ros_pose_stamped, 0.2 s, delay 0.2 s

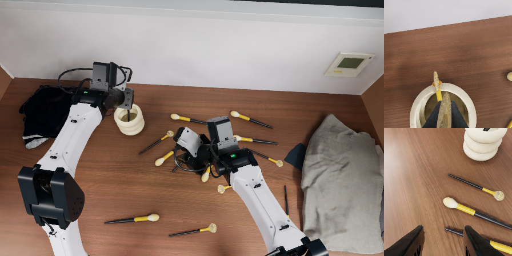R 353 -13 198, 26 71 -66, 92 -38 -4, 33. L 562 196 192, 63 -7 -77, -14 -99 -2, 6. Camera 65 -45 903, 47 0 -88, 5 -100 2
right_pose: {position: {x: 0.3527, y: -0.0131, z: 0.1980}, orientation: {x: -0.760, y: -0.500, z: -0.333, w: 0.246}}
right_gripper: {position: 0.0333}
left_pose: {position: {x: 0.5620, y: 0.1962, z: 0.1920}, orientation: {x: 0.938, y: -0.071, z: 0.338, w: 0.013}}
left_gripper: {position: 0.0063}

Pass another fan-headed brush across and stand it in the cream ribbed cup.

right_pose: {position: {x: 0.3526, y: -0.0131, z: 0.1982}, orientation: {x: -0.760, y: -0.501, z: -0.333, w: 0.246}}
right_gripper: {position: 0.0337}
left_pose: {position: {x: 0.5574, y: 0.1954, z: 0.1518}, orientation: {x: 0.937, y: -0.082, z: 0.339, w: 0.006}}
left_gripper: {position: 0.0000}
